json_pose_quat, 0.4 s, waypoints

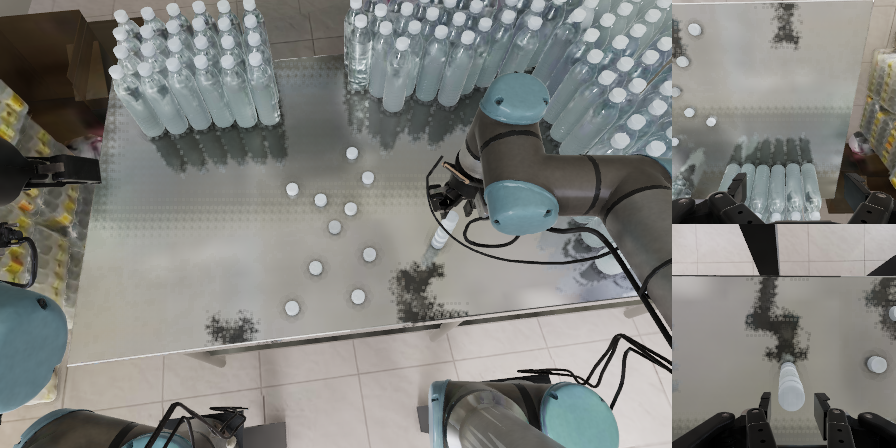R 380 -227 165, 0 0 -100, 0 100 0, 42. L 373 363 413, 47 0 -88, 1 100 0, 87. Camera 55 27 866, 42 -3 -91, -11 -99 -2
{"right": {"position": [0.380, -0.227, 0.165], "rotation": [0.001, 0.001, -1.000, 0.000], "gripper": 0.042}, "left": {"position": [0.373, 0.363, 0.413], "rotation": [0.240, 0.005, 0.971, 0.000], "gripper": 0.087}}

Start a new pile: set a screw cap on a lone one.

{"right": {"position": [0.464, -0.125, 0.105]}}
